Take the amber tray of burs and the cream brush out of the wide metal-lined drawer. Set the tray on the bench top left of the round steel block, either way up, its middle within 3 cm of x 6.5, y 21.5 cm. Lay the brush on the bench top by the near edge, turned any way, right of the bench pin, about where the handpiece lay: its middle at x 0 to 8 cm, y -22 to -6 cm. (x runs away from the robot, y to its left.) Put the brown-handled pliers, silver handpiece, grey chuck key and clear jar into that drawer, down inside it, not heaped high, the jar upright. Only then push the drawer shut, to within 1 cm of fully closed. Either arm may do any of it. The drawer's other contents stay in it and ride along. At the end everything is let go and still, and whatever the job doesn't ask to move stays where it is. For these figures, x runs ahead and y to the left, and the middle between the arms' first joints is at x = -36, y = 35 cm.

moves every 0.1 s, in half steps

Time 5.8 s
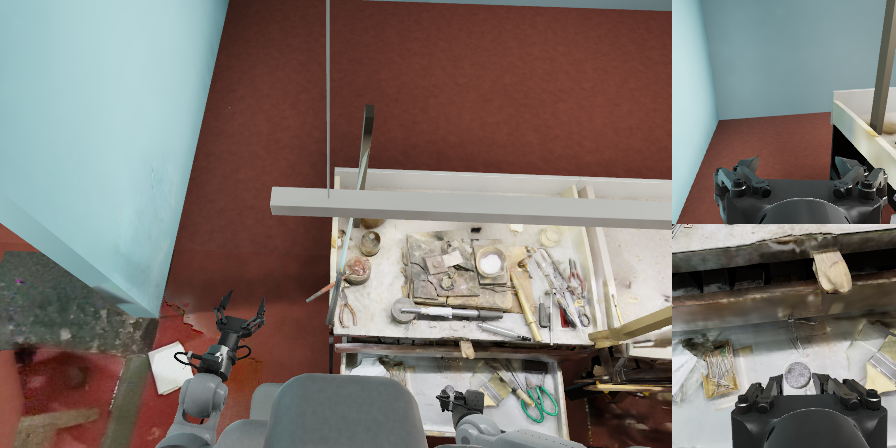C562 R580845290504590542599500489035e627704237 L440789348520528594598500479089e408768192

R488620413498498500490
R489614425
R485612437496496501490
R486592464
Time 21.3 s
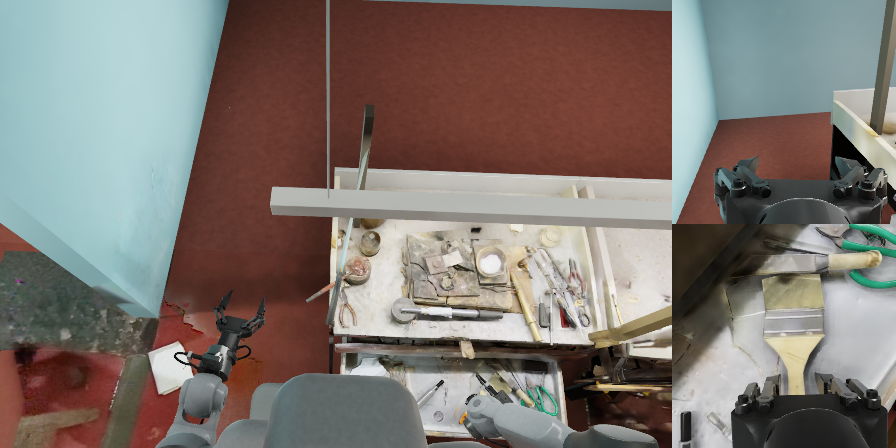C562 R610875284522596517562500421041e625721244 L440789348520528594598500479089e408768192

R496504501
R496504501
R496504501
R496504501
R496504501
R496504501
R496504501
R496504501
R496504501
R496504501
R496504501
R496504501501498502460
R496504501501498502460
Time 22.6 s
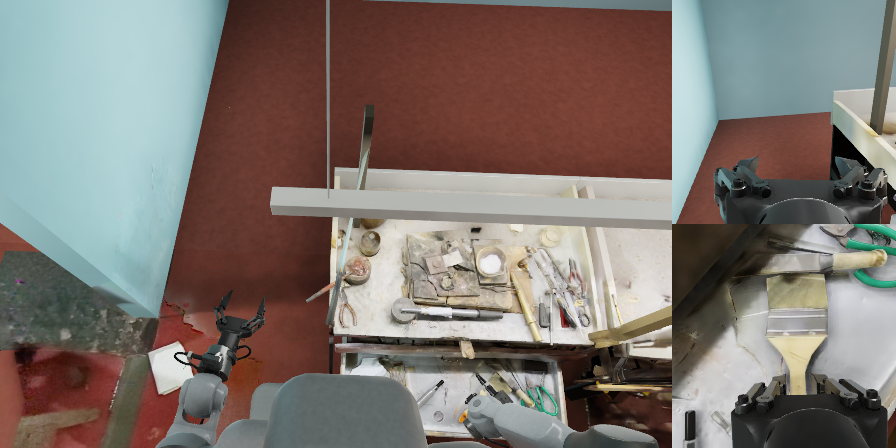C562 R609875285521596518562501422027e625721244 L440789348520528594598500479089e408768192

R499502494498500500471
R499502496498500500475
R499502496498500500475
R498502500500500500475
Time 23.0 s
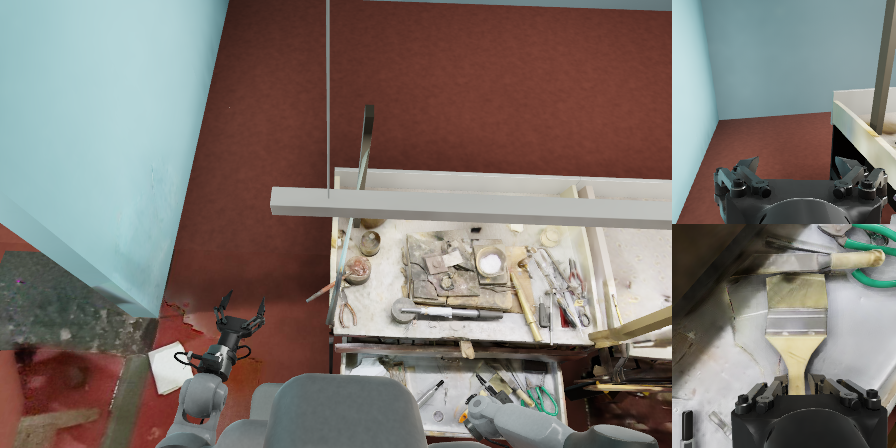C562 R609875284521596517562501422025e626721243 L440789348520528594598500479089e408768192

R486500490
R473498483
R469472482
R474448489
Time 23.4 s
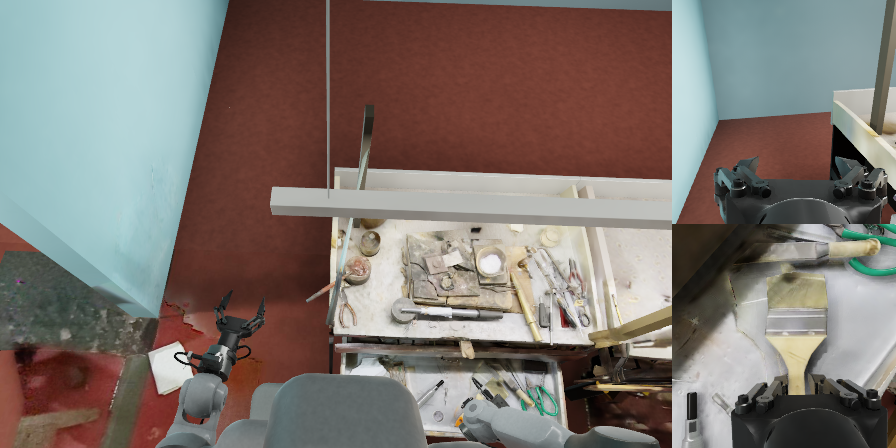C562 R605872281521596517562500422025e626719243 L440789348520528594598500479089e408768192

R492448498
R499460506
R500478508
R498490508
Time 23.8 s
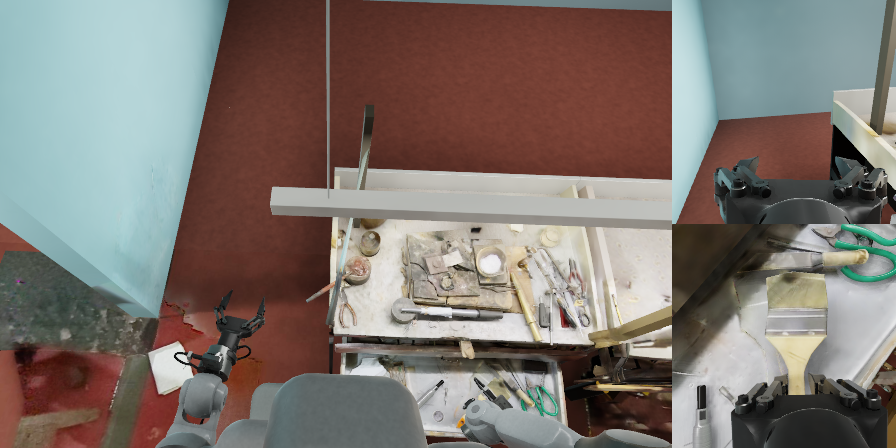C562 R604866280521596517562500422025e627714241 L440789348520528594598500479089e408768192

R498496508
R500498508
R500498508
R500498508
R500498508
R500498508
R499498506
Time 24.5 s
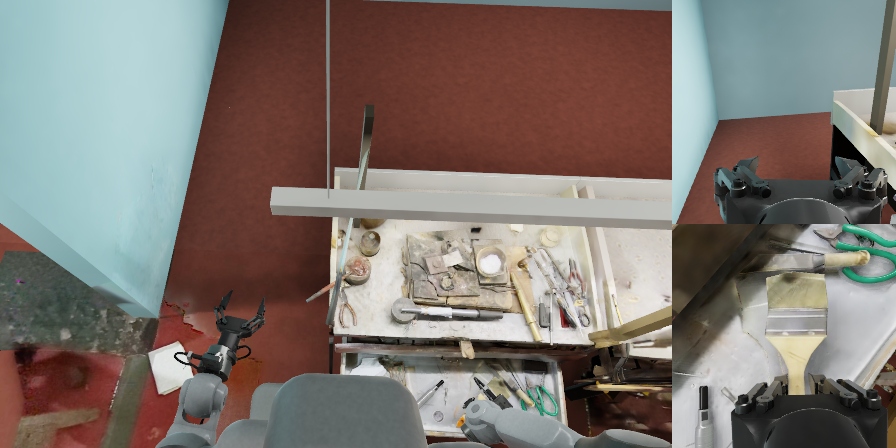C562 R604866281521596517562500422025e627713241 L440789348520528594598500479089e408768192

hold
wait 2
R498480508500504500490
R497462514500510500490
R499428529500518502490
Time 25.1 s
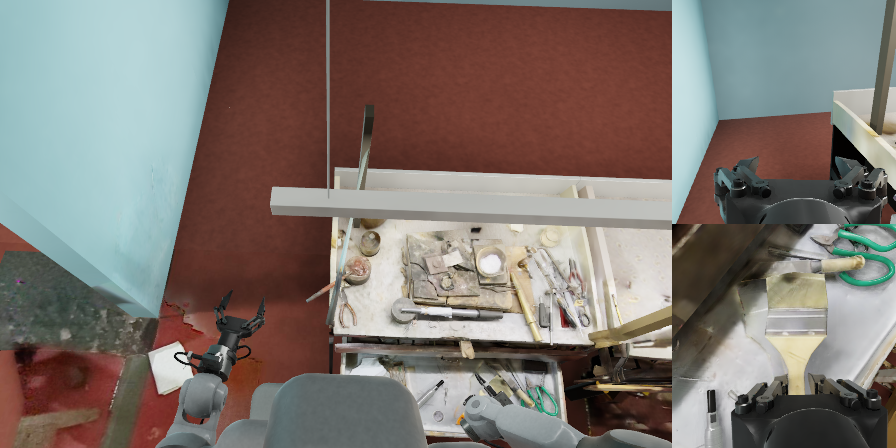C562 R604861282522596515558500418025e627710240 L440789348520528594598500479089e408768192

R499402537500524502490
R501380554503528503490
R498372557503530503490
R500370566502530500490
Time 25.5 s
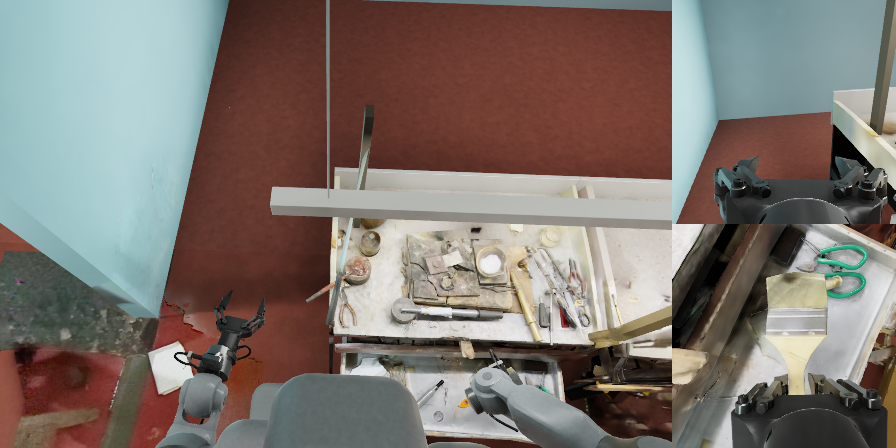C562 R603841289522597509542499409025e628700236 L440789348520528594598500479089e408768192

R499374572503530503490
R498382586505532503490
R501390597504532501490
R493416620503530503490
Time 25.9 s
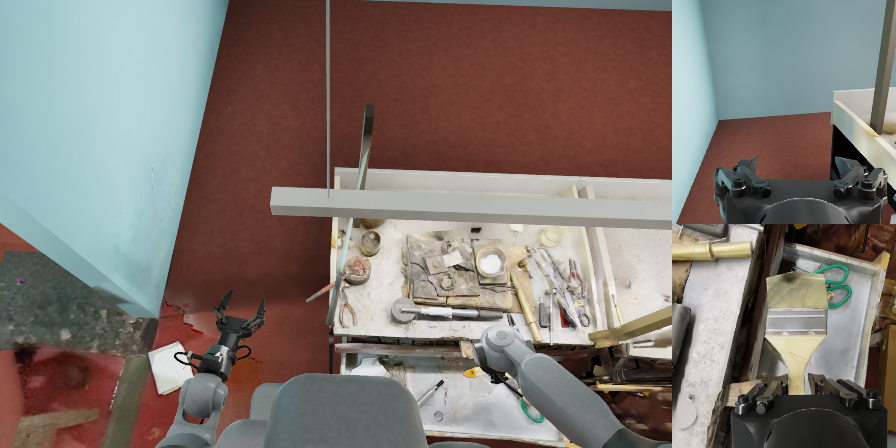C562 R604815305523597502516498401025e627700236 L440789348520528594598500479089e408768192

R489436637505530505490
R482484633505526505490
R479522629505524505490
R479554571501512504490
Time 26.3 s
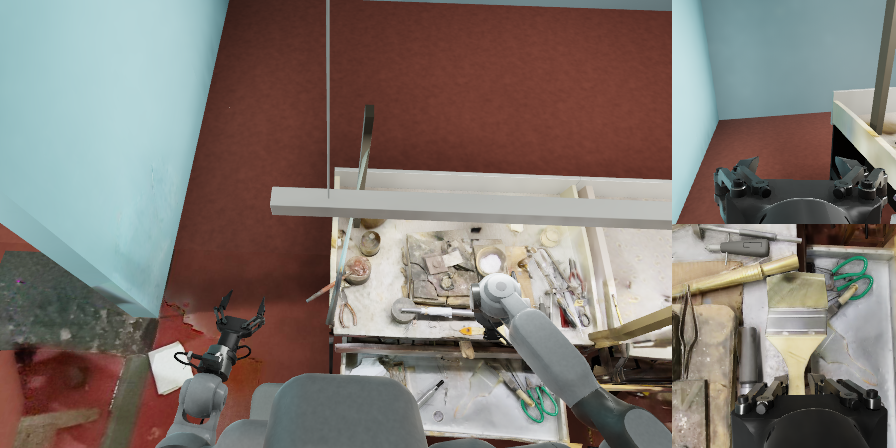C562 R603813328521598500497500400025e626716250 L440789348520528594598500479089e408768192

R485566529e490528534
R494560499e494512515
R497542495
R498522500
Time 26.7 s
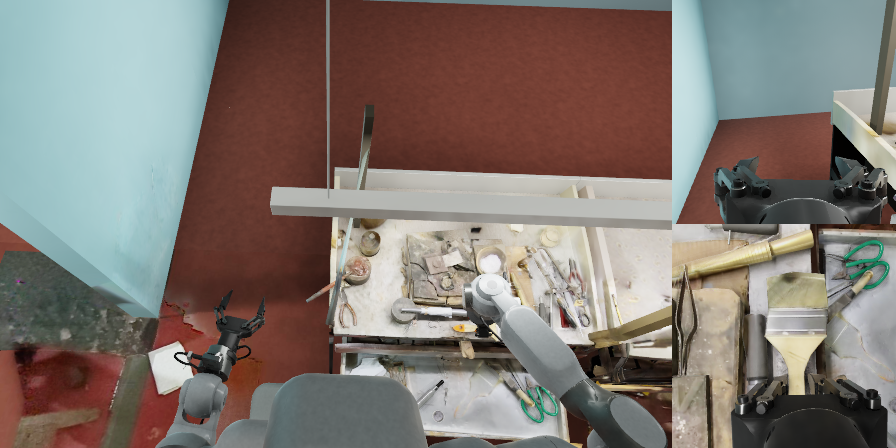C562 R601822331521598500497501400025e624720254 L440789348520528594598500479089e408768192

R497512495
R499504498
R499504498
R499504498
R499504498
R500504498
hold
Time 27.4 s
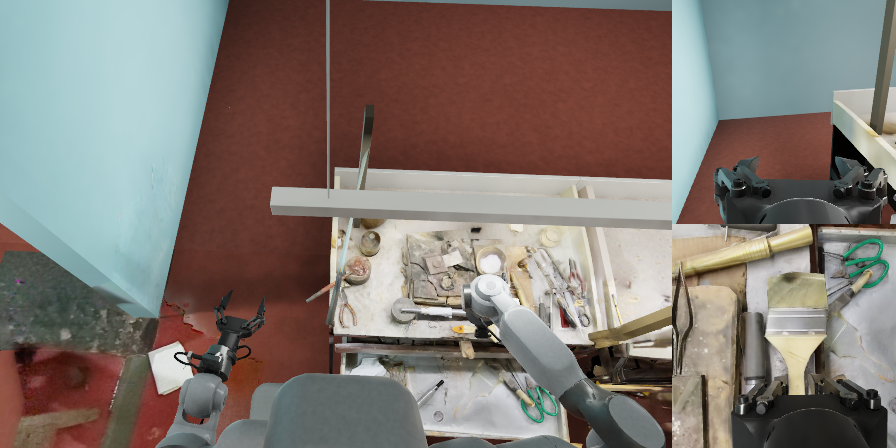C562 R601823330521598500497500400025e624720255 L440789348520528594598500479089e408768192

hold
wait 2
R498500500500500500517
R498498500500500500517
R500498500500500500515
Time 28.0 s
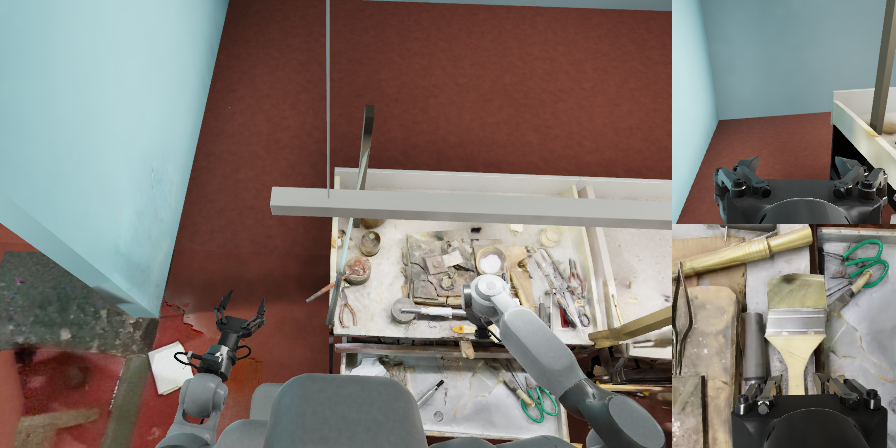C562 R601823330521598500497500400039e624720255 L440789348520528594598500479089e408768192

R500498500500500500505
R498480500
R496464499
R509436506504484499500
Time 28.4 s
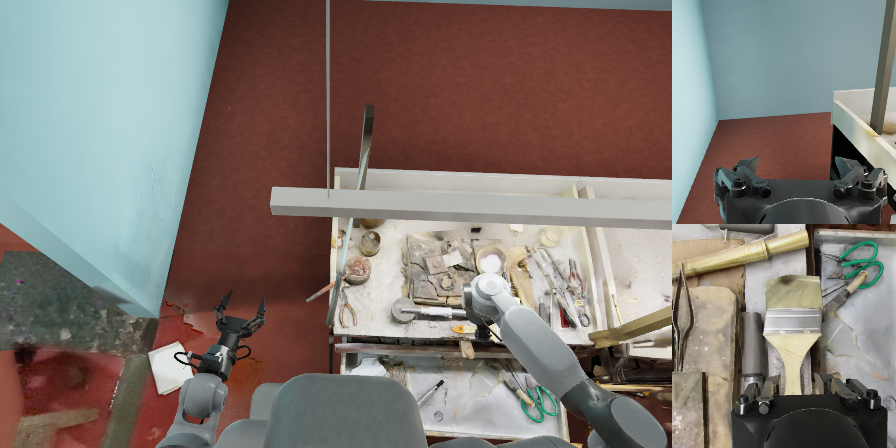C562 R600819330520598500500500400041e625718253 L440789348520528594598500479089e408768192

R523416508505468495500
R548424507508454492500
R559442510511444490500
R575460504509444490500
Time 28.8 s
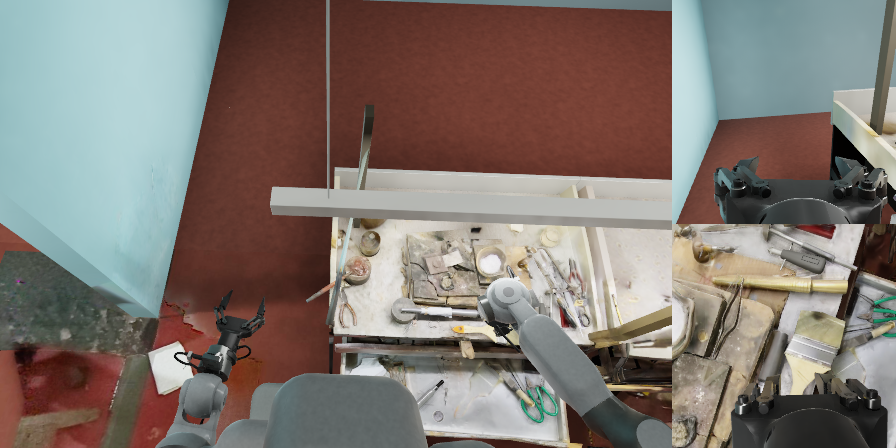C562 R607807332522597512532504405041e627710245 L440789348520528594598500479089e408768192

R580472501509442490500
R587486499507444489500
R590492495505444489500
R595500498507444487500
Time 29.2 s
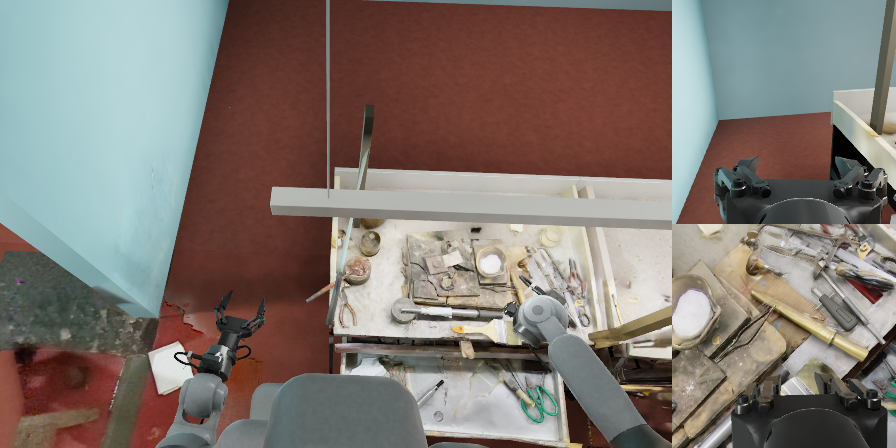C562 R621804335518594528571507430041e627698233 L440789348520528594598500479089e408768192

R597504497507444487500
R598510495505444489500
R599514499505446489500
R591518499504452491500
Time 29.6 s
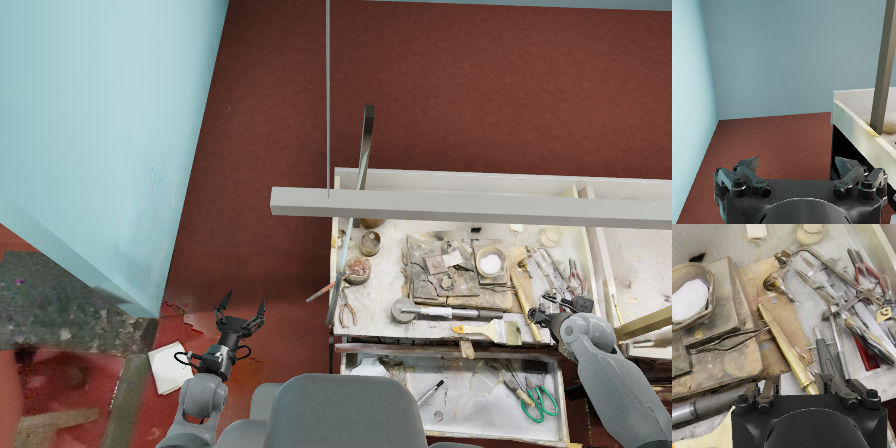C562 R640806338508590542596504474041e626691227 L440789348520528594598500479089e408768192

R579520499504458493500
R558516498502470492500
R537514499501482494500
R514506503502492499500
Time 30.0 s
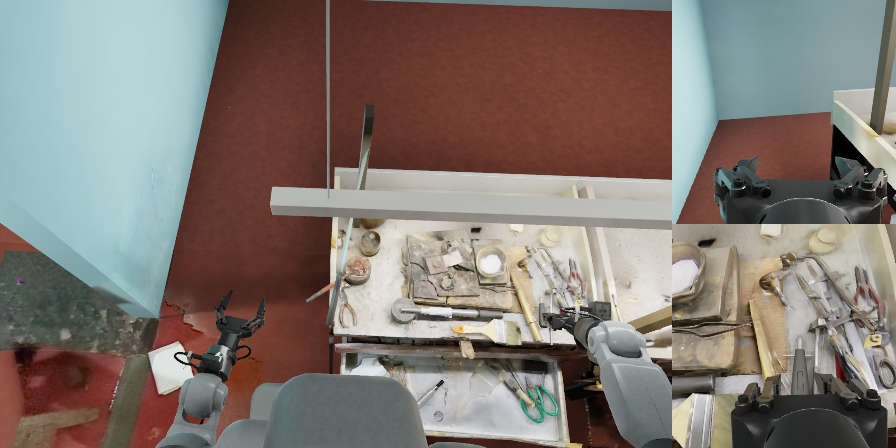C562 R650808338503589545600500494041e627692228 L440789348520528594598500479089e408768192

R506502499
hold
hold
R500518508500504500488
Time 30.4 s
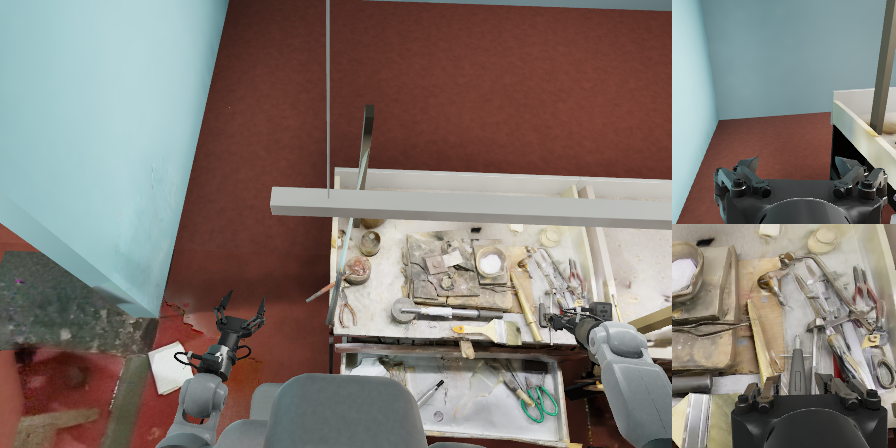C562 R650809338503589546600500494041e627692228 L440789348520528594598500479089e408768192

R500536518500510500488
R498558526498510501492
R496566532500506502500
R497556528
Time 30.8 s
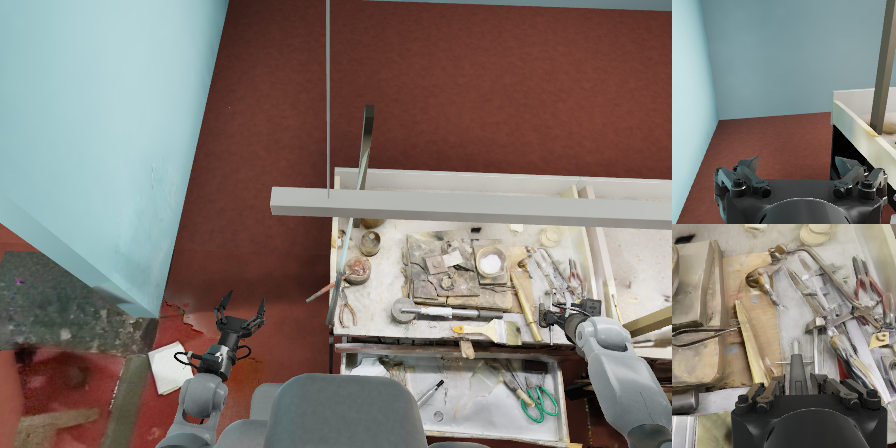C562 R651818343506589545599500488030e628699234 L440789348520528594598500479089e408768192

R497542520
R502520511
R500508502
hold
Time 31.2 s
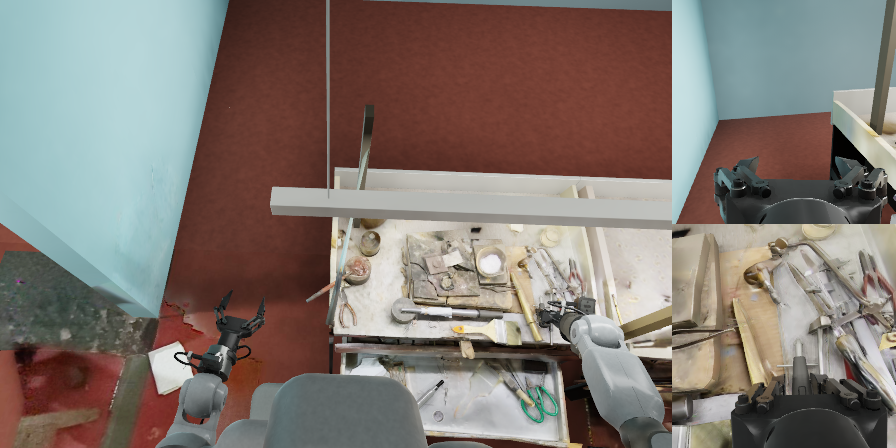C562 R650823346505589545599501487030e628703237 L440789348520528594598500479089e408768192

hold
R500502500498500500469
R500502500498500500469
R501500502500500500481
